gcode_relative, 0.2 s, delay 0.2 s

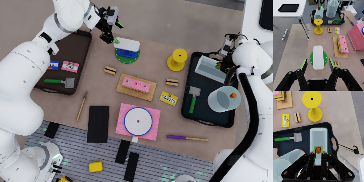R 665 -418 120, 6 33 -94, 98 -18 0, 21. L 685 116 188, 1 -65 -76, -100 -2 1, 84. Camera 232 -73 1048, 21 5 -98, 22 -98 0

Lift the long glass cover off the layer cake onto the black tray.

T1 G91 G1 X0.0 Y-0.5 Z-4.8 A0.0 B0.0 C0.0 S0.1
